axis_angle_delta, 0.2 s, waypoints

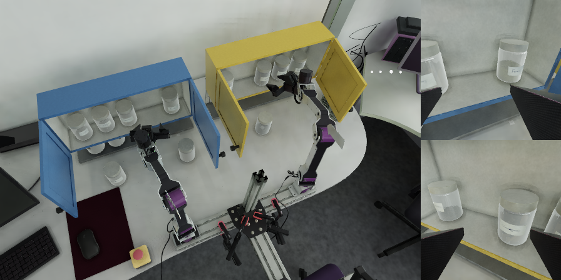R 499 -375 254, 88 30 -37, 34 -94 2, 87. L 485 284 233, 91 -29 -29, -30 -95 1, 87. Camera -294 315 1273, 49 -21 -85, -38 -92 1

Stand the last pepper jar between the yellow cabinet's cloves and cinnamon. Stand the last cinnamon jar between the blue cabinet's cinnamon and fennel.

right position: -3.2 -0.4 -2.4; rotation: -0.11 0.16 0.98 12.7; gripper: 8.9
left position: -4.5 6.0 -2.3; rotation: 0.06 0.12 0.99 7.6; gripper: 8.9
